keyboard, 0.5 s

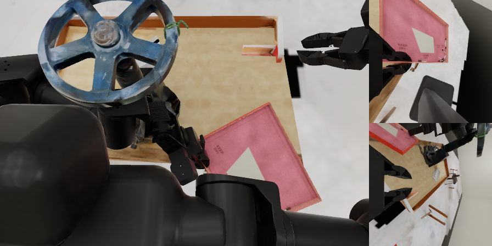R 259 643 435, -71 57 41, 49 0 87, 28. L -4 814 188, 40 90 -18, -88 32 -35, 3. Camera 854, -6 93 35, 100 7 0

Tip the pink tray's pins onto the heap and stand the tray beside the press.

L> a23 f10 s16 e4 j5 x3
